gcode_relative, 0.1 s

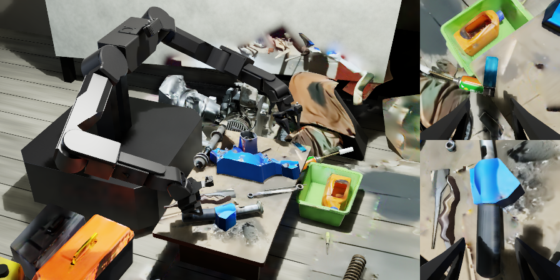R 404 -349 81, 37 38 -85, 46 -87 -19, 61. L 598 235 78, 47 -19 -86, -58 -80 -14, 48. Camera 879 -1521 1215, -29 77 -56, 94 35 0

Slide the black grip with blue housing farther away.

T1 G91 G1 X-0.4 Y-0.7 Z0.4 A0.0 B0.0 C0.0 S62.5
T2 G91 G1 X0.0 Y0.0 Z0.0 A0.0 B0.0 C0.0 S50.2
